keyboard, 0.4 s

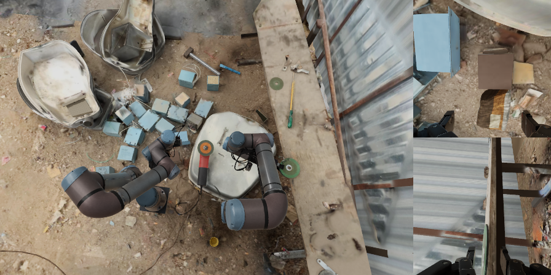R 387 1295 242, 90 -1 -43, 0 100 -1, 36. L -264 1548 397, -21 98 0, 15 3 -99, 87. Camera 1615, 0 95 30, 100 0 0

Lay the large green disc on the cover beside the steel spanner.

R> x4
